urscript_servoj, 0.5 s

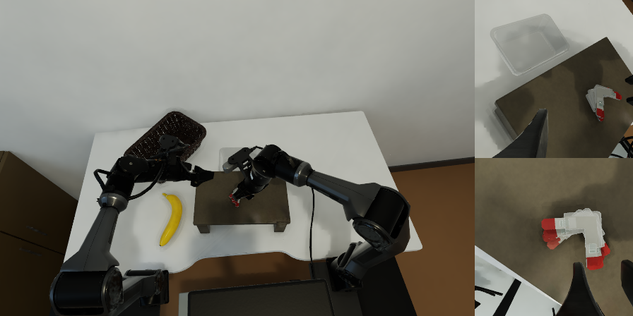R joints 49 92 -72 1 64 13, 229 -23 173, 11 16 -98, 59 -81 -6, 34. L joints -7 76 -55 -51 59 45, 274 124 247, 28 -71 -65, -58 -67 47, 100. Camera -108 25 924, 52 -2 -85, -7 -100 -2
servoj([0.8606, 1.6117, -1.2567, 0.0255, 1.1120, 0.2337]) # right
rq_move(169) # right
servoj([-0.1281, 1.3188, -0.9633, -0.8936, 1.0242, 0.7933]) # left
rq_move(0) # left

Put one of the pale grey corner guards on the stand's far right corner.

servoj([0.8361, 1.6997, -1.2494, 0.0466, 1.0182, 0.1982]) # right
rq_move(195) # right
